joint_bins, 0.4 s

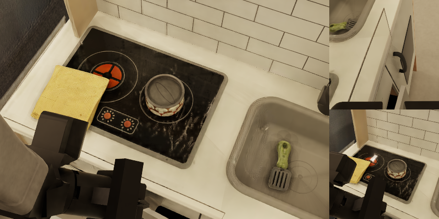R joints 9 105 15 21 50 80, 233 -66 43, 35 -72 -60, -94 -26 -23, 0. Camera 92 -169 675, 43 19 -88, 41 -91 0

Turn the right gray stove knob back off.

121 138 125 147 125 118 0
